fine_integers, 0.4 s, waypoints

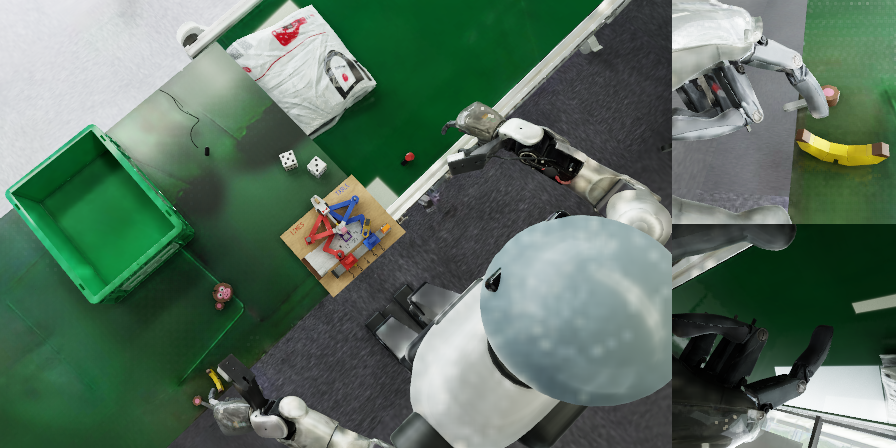R 348 -342 128, 17 18 -97, 98 -1 18, 54, tips 96 90 104, 39 160 136, 15 103 70, -4 109 76, -20 105 68. L 292 504 60, 48 -9 -87, -29 -96 -6, 62, tips 99 -95 96, 42 -165 135, 15 -102 70, -3 -112 70, -17 -107 70. Camera 246 168 1236, 14 -12 -98, -68 -73 -1
34837,-34185,12787,-21970,-22103,-3917,5381,9556,9011,10434,3948,15995,13631,1486,10346,6989,-357,10897,7627,-1962,10466,6832,29173,50385,5972,29895,-4646,7950,6159,9895,-9467,9642,4154,-16494,13484,1523,-10151,6988,-269,-11189,7015,-1706,-10688,7001

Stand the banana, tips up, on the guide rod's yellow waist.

34842,-34206,12804,-21975,-22108,-3910,5892,9546,9037,10438,3948,15949,13631,1486,10346,6989,-356,10897,7627,-1962,10466,6832,29055,53697,5718,29893,-2202,8008,5878,9919,-9397,9633,4154,-16494,13484,1522,-10146,7003,-268,-11189,7015,-1706,-10688,7001
